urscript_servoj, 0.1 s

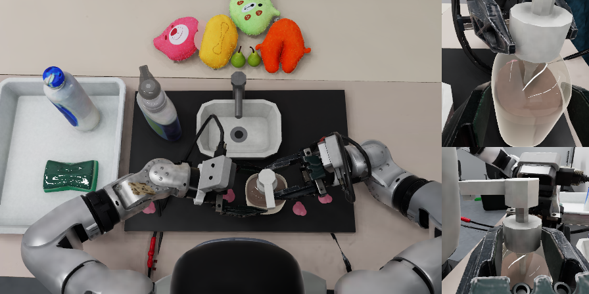R joints -53 -66 91 5 83 -43 72, 197 -37 123, -30 95 5, 96 30 -1, 32. L joints -39 52 -61 -15 -48 0 -37, 196 -29 77, -6 -97 -24, -100 5 3, 56. Camera 3 3 849, 33 4 -94, 2 -100 -4
servoj([-0.9236, -1.1483, 1.5832, 0.0887, 1.4523, -0.7553, 1.2545]) # right
rq_move(156) # right
servoj([-0.6801, 0.9129, -1.0666, -0.2593, -0.8297, -0.0022, -0.6409]) # left
rq_move(82) # left

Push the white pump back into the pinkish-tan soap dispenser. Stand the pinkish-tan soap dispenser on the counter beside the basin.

servoj([-0.9239, -1.1548, 1.5751, 0.0781, 1.4451, -0.7360, 1.2577]) # right
rq_move(210) # right
rq_move(133) # left
